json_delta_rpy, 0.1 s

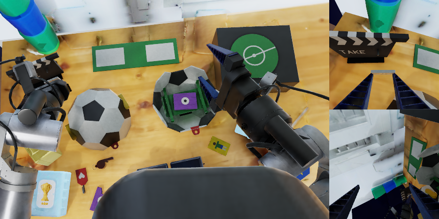R 422 -108 239, 85 43 -31, -39 11 -91, 102. L 443 312 79, 68 14 -72, 32 -94 13, 41. Camera 139 2 888, 26 -1 -97, -4 -100 0

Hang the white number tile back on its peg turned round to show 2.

{"right": {"position": {"x": -6.0, "y": -11.4, "z": -4.5}, "rotation": {"roll": -4.9, "pitch": -4.4, "yaw": 3.2}, "grip": 1.00}, "left": {"position": {"x": 6.3, "y": 7.8, "z": -3.5}, "rotation": {"roll": 2.7, "pitch": 0.3, "yaw": 1.2}, "grip": 0.00}}
